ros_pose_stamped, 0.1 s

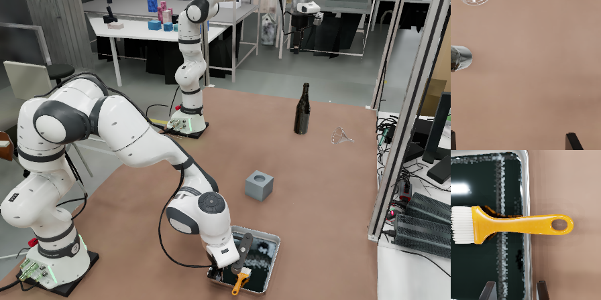R 511 -410 73, 0 17 -98, -1 -98 -18, 38. L 547 508 526, 4 -3 -100, 4 -100 3, 87. Camera 773 -1108 1018, -28 79 -54, 94 34 0
right_pose: {position: {x: 0.5114, y: -0.4102, z: 0.0726}, orientation: {x: -0.996, y: 0.005, z: -0.001, w: 0.088}}
right_gripper: {position: 0.0376}
left_pose: {position: {x: 0.5472, y: 0.5082, z: 0.5259}, orientation: {x: 1.000, y: 0.020, z: 0.018, w: 0.014}}
left_gripper: {position: 0.0872}

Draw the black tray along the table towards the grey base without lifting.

right_pose: {position: {x: 0.5178, y: -0.4126, z: 0.0273}, orientation: {x: -0.996, y: 0.002, z: 0.001, w: 0.087}}
right_gripper: {position: 0.0369}
